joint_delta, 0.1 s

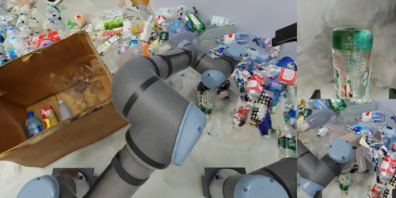R joints -71 -54 -113 -78 83 16, 372 -356 595, 43 0 -90, 2 -100 0, 88. L joints -133 -147 -67 -62 85 -44, 450 -324 106, -12 0 -99, 2 -100 0, 87. Camera 74 6 937, 38 0 -92, 0 -100 0

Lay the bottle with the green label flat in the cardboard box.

L497482492526500497501
